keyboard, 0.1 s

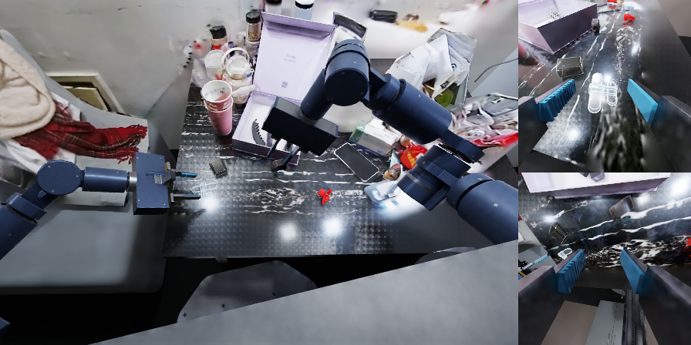R 62 571 361, -33 94 -9, 91 30 -28, 43. L -180 652 310, 79 57 21, 25 0 -97, 66. Base. Head -12 62. Camera 705, 1 88 48, 100 -2 0

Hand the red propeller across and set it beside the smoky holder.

R> i1 q2 x1 L> a1 r2
